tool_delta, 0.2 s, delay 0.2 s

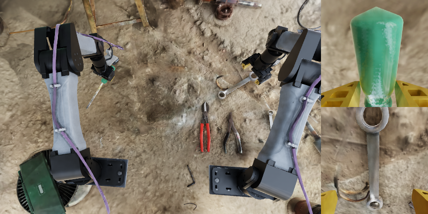R 405 761 379, -1 100 -2, 50 -1 -86, 76. L -314 799 400, -12 99 -2, 88 10 -46, 32. Camera 876, -4 96 28, 100 4 0

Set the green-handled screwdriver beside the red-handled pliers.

R500500500500500500501 L497608470502513572468
